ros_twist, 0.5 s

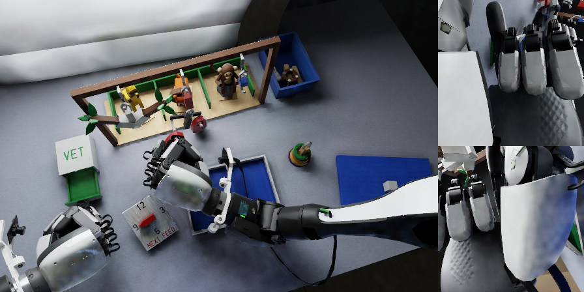R 467 72 59, 81 26 -53, -14 -79 -60, 33, tips 22 103 80, 26 47 88, 23 74 8, 41 72 -2, 58 70 -13. L 370 266 51, 50 7 -87, 11 -99 -2, 26, tips 35 -98 69, 36 -51 76, 15 -76 6, 30 -74 -6, 46 -72 -18. Camera 225 27 636, 36 -7 -93, -20 -98 0

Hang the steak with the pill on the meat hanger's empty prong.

right_twist: {linear: {x: 0.009, y: 0.003, z: -0.003}, angular: {x: 0.00, y: 0.00, z: 0.00}}
right_gripper: {position: 0.018}
right_thumb: {thumb_x: 0.000, thumb_y: 0.000, thumb_z: 0.000}
right_index: {index_x: 0.000, index_y: 0.000, index_z: 0.000}
right_middle: {middle_x: 0.000, middle_y: 0.000, middle_z: 0.000}
right_ring: {ring_x: 0.000, ring_y: 0.000, ring_z: 0.000}
right_little: {little_x: 0.000, little_y: 0.000, little_z: 0.000}
left_twist: {linear: {x: 0.000, y: 0.000, z: 0.000}, angular: {x: 0.00, y: 0.00, z: 0.00}}
left_gripper: {position: 0.032}
left_thumb: {thumb_x: 0.000, thumb_y: 0.000, thumb_z: 0.000}
left_index: {index_x: 0.000, index_y: 0.000, index_z: 0.000}
left_middle: {middle_x: 0.000, middle_y: 0.000, middle_z: 0.000}
left_ring: {ring_x: 0.000, ring_y: 0.000, ring_z: 0.000}
left_little: {little_x: 0.000, little_y: 0.000, little_z: 0.000}
